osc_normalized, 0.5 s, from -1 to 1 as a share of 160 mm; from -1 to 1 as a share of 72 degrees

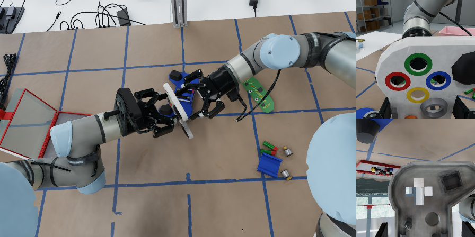R 506 0 172, -41 86 -31, -90 -43 0, 88. L 498 20 205, 41 -86 -31, -90 -43 -1, 74. Camera 171 -12 823, 42 4 -91, -3 -100 -6

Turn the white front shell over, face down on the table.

[-0.013, 0.029, -0.007, 0.000, 0.000, 0.000, -1.00, 0.000, 0.000, 0.000, 0.000, 0.000, 0.000, 0.21]
